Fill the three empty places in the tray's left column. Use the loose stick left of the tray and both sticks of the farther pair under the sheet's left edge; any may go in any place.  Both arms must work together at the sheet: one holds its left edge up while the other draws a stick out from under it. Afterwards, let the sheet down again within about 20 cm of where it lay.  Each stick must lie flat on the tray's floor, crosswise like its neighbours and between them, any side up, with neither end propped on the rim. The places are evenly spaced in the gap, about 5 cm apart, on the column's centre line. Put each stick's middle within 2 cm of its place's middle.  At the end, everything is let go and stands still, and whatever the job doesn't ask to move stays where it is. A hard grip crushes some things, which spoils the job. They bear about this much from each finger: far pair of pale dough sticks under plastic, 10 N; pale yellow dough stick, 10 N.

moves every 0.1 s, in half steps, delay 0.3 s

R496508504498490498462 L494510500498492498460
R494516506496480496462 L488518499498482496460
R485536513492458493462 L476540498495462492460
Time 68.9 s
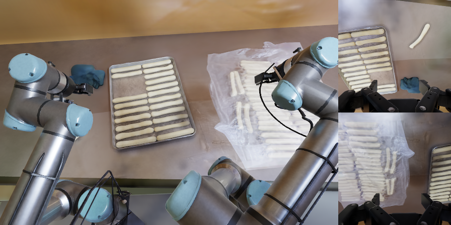C556 R594655390497588548400499496087 L406659382496589546400498495088

R477554518491438489490 L462558499493444487490
R468574526487416487476 L448580498491424483472
R462590529483400483492 L438596497489408481487
R457600531481388480500 L430610497488396477500
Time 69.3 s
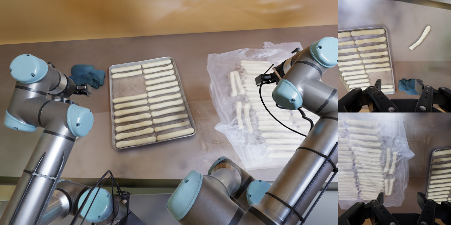C556 R594657390495588547401501488065 L405661382494589545401499488067

R455606533482382479500 L426616494488390477500
R455608533482378479500 L424620494486386475500
R455608535482376479500 L424622494486384475500
R455608535480374478500 L424622494486382475500
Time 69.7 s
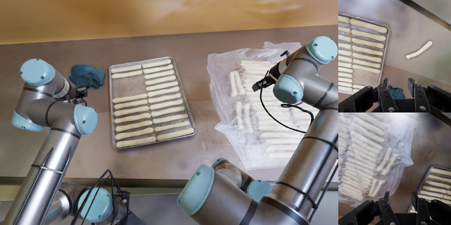C556 R589667394485592537413505451049 L399671381487592537411506454046

R455608535480374478500 L424624494486382475500
R455608535482374479500 L424624492486382475500
R455608535484374479500 L426624492486382475500
R457608537490374479500 L428624492486384475500
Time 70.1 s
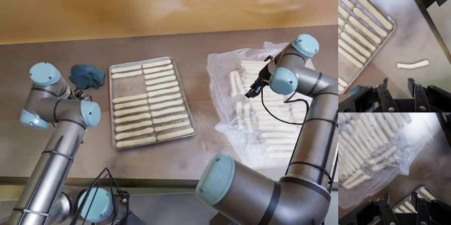C556 R584680398479596520449506414049 L390686381482595524444510418046

R457608537496374480500 L430622493486386475500
R457608539501374482500 L438614495488396477500
R457608539503374482500 L444604496488404479500
R457612537505372484500 L452594496491416483500
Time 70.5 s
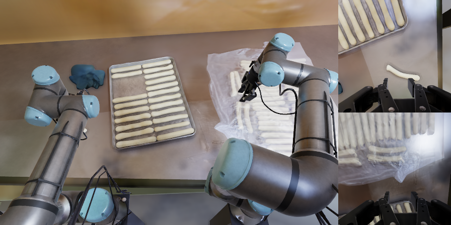C556 R579693402482598502499502400049 L381700380484598509490508401046

R457610537505372484500 L456584499495428486500
R457610539505372484500 L452596498499424488500
R457610539505372484500 L444614498503418490500
R457608537505378484500 L440630497505412490500
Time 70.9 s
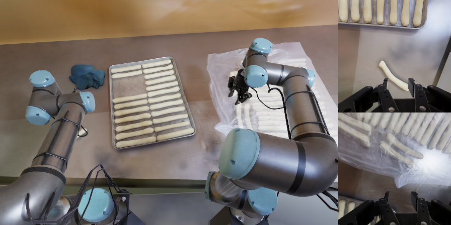C556 R574706406490599496550501413049 L374713379491600499531502405046

R459604535505382484500 L436642497507406492500
R463592531505396486500 L442632495507414492500
R468580528505408488500 L448622496504422494500
R476562520503430492500 L462594495504440494500
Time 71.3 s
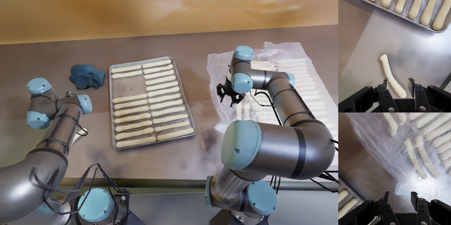C556 R569719411499600496587499451049 L368726380496600498560500420046

R483546515502448494500 L472572496502454496500
R489530509502466496500 L482546497502470498500
R494518506500480498500 L490528499500482498500
R496510504500490498500 L494516500500490500500
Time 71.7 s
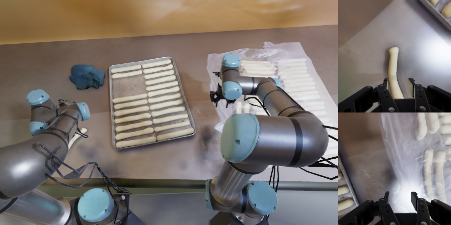C556 R565729414505600499599494488049 L361741379499600499583500444046

R498506502 L496508500
R498504500 L498504500
hold
hold
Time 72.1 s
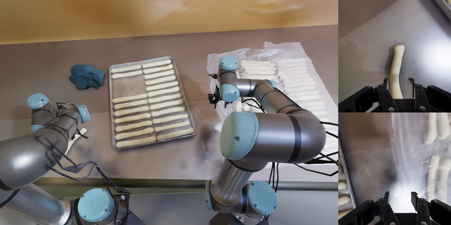C556 R564731415507600500600493499049 L360745379500600500588500452046

hold
hold
hold
hold
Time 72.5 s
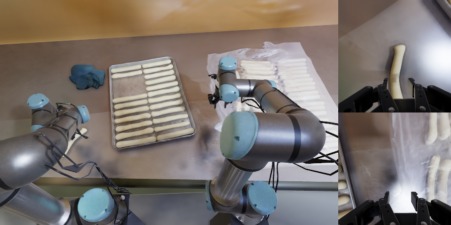C556 R564732415507600500600493499049 L360745379500600500588500453046

R504516500500500494500 L498506500
R508532501501500490500 L494510500
R516564501500500476500 L490520499
R524594502501500466500 L488528499
R528608502499500460500 L488536499
R528614502499500458500 L490542499
R524598500501500464500 L494544500
R520580500500500472500 L496546500
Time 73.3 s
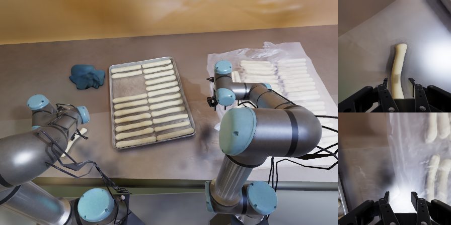C556 R565738415515599500599485499049 L359747379500600500588500453046

R514560499500500480500 L498542500
R510546501501500488500 L500538500
R508534501500500494500 L500530500
R506528500 L500522500
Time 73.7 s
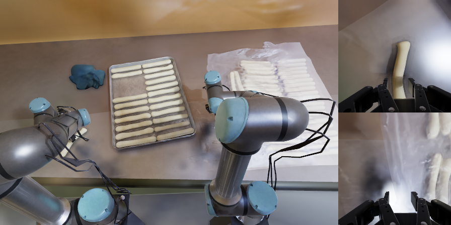C556 R568751415530595500595470499049 L358752379500600500588500453046

R504518500 L500514500
R502512500 L500508500
R502506500 L500504500
hold
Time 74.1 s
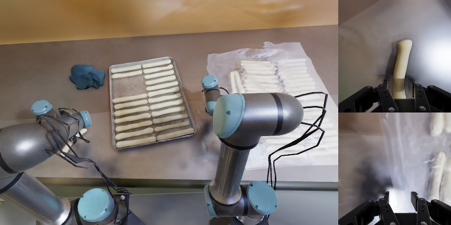C556 R569755415534594500594466499049 L358756379500600500588500453046

hold
hold
hold
R500498500 L500500500500500500480
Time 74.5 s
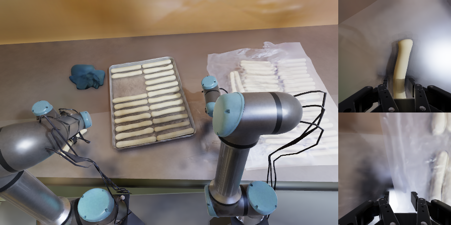C556 R569757415534594500594466499049 L358757379500600500588500453046

R500496500 L500500500500500500480
R508496501 L500500500500500500480
R518496501
R528496502 L500500500500500500494
R534496503500500498500
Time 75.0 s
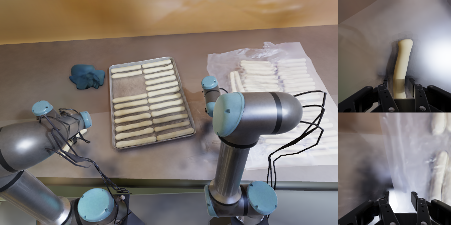C556 R570757415534594500594466499049 L358757379500600500588500453039

R538496503500500494500
R540494503501500492500
R544488503500500476500
R546484502499500462500
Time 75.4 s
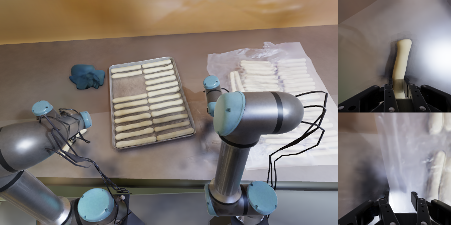C556 R572757416534594500594466499049 L358757379500600500588500453026

R546480502500500450500
R546476504501500442500
R534476505501500442500
R524478504500500444500
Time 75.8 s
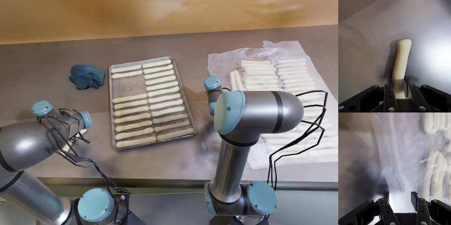C556 R578756416542591499591458499049 L358757379500600500588500453026

R500484504500500450500
R478490502499498456500
R470496502501498464500
R470500502500498472500
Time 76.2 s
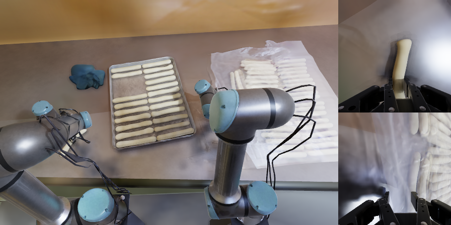C556 R583753416562578499578438499049 L358757379500600500588500453026

R478500502501498482500
R486500501501500488500
R490500501500500494500
R494500502
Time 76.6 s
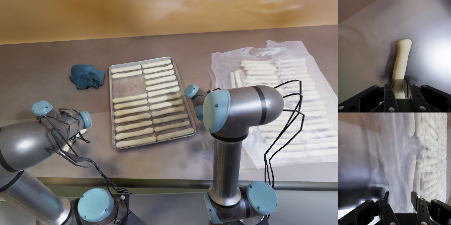C556 R580752416574567499567426500049 L358757379500600500588500453026

R496500502
hold
hold
hold
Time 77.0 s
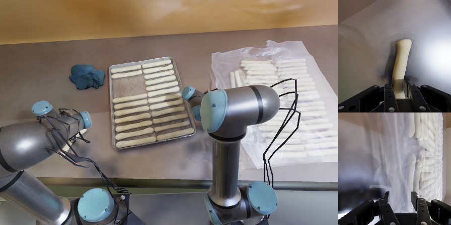C556 R579753416576564499564423500049 L358757379500600500588500453026

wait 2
R510500501500500498500 L500486500
R522498502500500496500 L500474500
R536498501501498492500 L500440500
R548498500499498490500 L500410504
R554500500499498488500 L508392521502504500500
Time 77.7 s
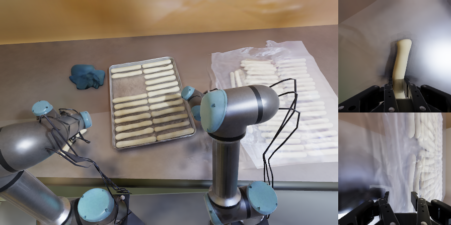C556 R579752416577564500564423500049 L358757379500600499588500453026

R558500501499498486500 L519382536502506500500
R556496502499500486500 L544402578502516500500
R554494502499500486500 L567424614502524500500
R542480501500500480500 L587448649502532500500
